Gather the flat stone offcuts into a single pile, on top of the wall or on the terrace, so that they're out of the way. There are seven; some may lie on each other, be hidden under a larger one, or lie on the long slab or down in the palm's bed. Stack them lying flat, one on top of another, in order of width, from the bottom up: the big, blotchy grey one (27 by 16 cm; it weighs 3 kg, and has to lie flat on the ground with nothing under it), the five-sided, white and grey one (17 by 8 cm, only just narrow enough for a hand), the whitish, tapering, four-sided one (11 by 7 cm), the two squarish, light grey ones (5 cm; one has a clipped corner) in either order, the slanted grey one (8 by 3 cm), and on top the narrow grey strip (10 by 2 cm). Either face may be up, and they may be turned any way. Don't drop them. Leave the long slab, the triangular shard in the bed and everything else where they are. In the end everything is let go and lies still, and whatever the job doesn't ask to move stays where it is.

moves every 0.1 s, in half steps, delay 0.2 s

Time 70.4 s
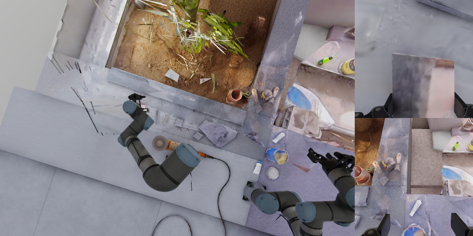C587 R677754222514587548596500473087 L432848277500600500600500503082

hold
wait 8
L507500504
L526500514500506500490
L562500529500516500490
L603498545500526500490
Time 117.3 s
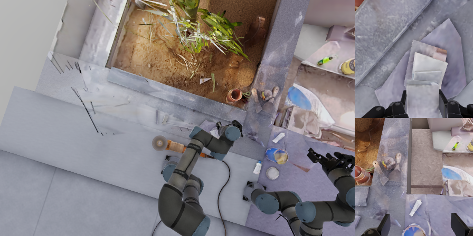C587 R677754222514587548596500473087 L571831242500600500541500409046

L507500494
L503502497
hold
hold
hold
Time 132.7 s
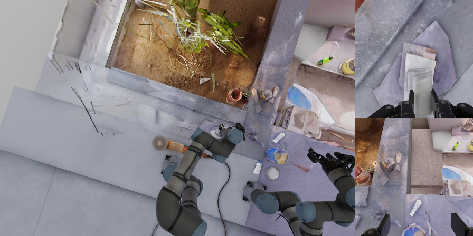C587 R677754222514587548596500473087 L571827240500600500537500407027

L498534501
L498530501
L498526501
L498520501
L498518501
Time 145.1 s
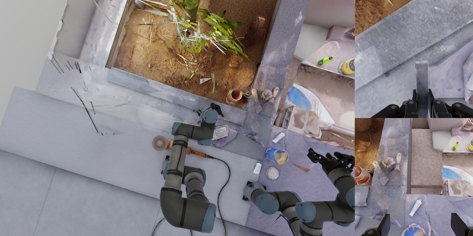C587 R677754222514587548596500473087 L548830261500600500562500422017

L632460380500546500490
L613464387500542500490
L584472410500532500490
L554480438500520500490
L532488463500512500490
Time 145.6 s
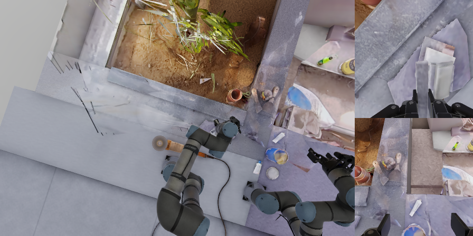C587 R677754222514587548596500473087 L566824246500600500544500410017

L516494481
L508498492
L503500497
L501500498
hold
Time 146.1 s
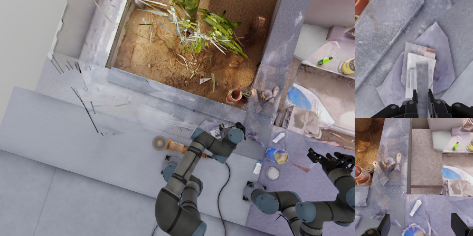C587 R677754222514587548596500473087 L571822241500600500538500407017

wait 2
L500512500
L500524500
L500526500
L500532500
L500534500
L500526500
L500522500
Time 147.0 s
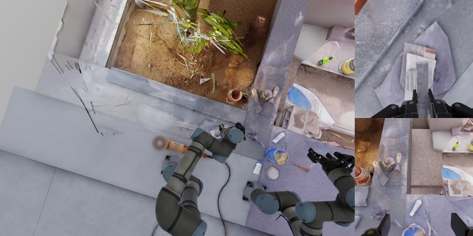C587 R677754222514587548596500473087 L571825240500600500537500407017

L500518500
L500516500
L500516500
L500512500
L500510500
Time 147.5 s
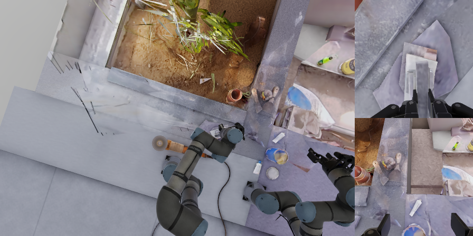C587 R677754222514587548596500473087 L571828240500600500537500407017

L500506500500500500522
L500504500500500500522
L500504500500500500522
L500502500500500500522
L500502500500500500518
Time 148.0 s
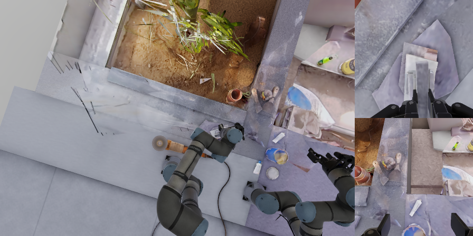C587 R677754222514587548596500473087 L571829240500600500537500407021

hold
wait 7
L500488500
L500476500
L500468500
L500464500500500500510
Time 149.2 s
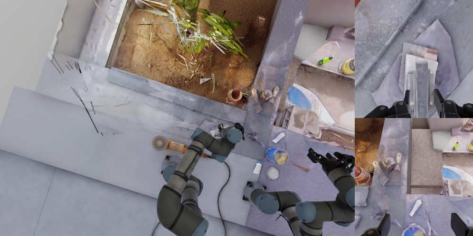C587 R677754222514587548596500473087 L571829240500600500537500407039

L500464500500500500510
L500470500500500500524
L500472500500500500524
L500476500500500500532
L500478500500500500529
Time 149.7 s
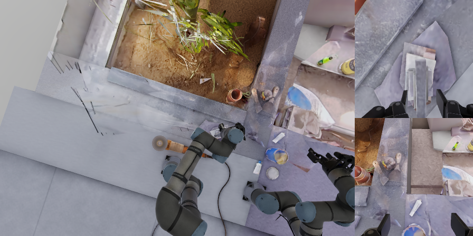C587 R677754222514587548596500473087 L571824240500600500537500407049

L500480500500500500529
L501482502500500500524
L501486502500500500514
L501490502500500500509
L500494500
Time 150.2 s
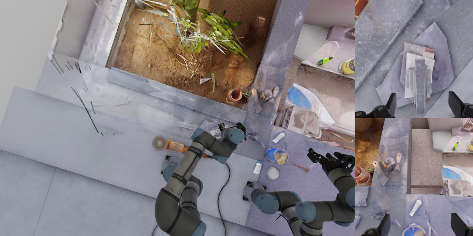C587 R677754222514587548596500473087 L571821240500600500537500407084

L500496500
hold
hold
hold
hold
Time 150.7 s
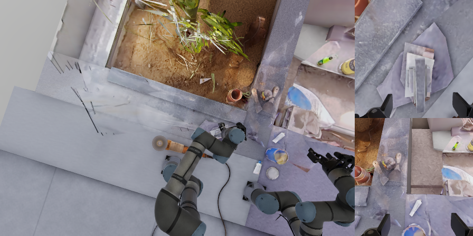C587 R677754222514587548596500473087 L571821240500600500537500407087

hold
L486494518500490500500
L453472558500468500500
L404446606500440500500
L357424641500416500500
L333414650500406500500
L345422626500418500500
L386444586500440500500
L428466550500464500500
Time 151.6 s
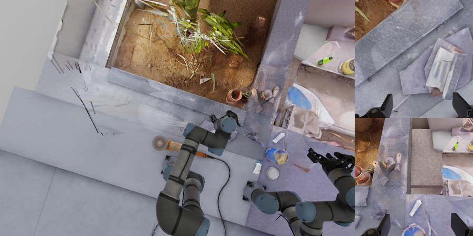C587 R677754222514587548596500473087 L557813256500600500564500423087

L461482525500480500500
L480492511500490500500
L491496506
L495498503
hold
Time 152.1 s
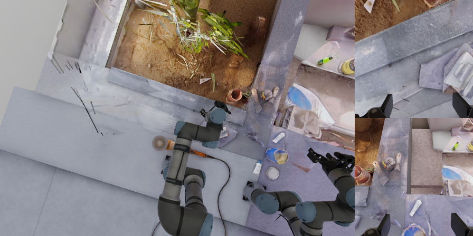C587 R677754222514587548596500473087 L546807264500600500578500437087

hold
hold
hold
hold
hold
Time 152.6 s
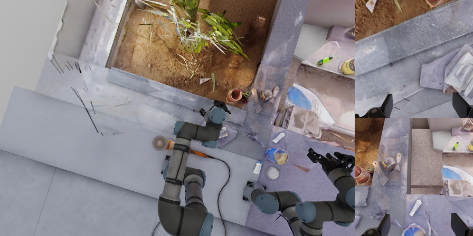C587 R677754222514587548596500473087 L545807264500600500579500438087

hold
hold
hold
hold
hold
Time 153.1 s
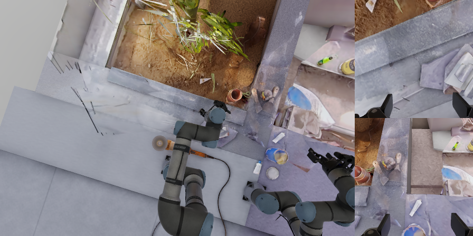C587 R677754222514587548596500473087 L545807264500600500578500438087

hold
hold
hold
hold
hold
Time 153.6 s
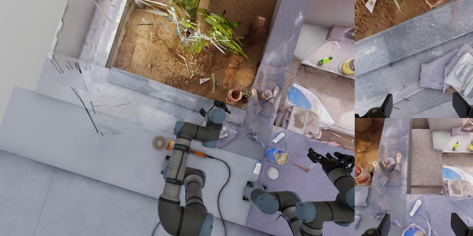C587 R677754222514587548596500473087 L545807264500600500578500438087

done
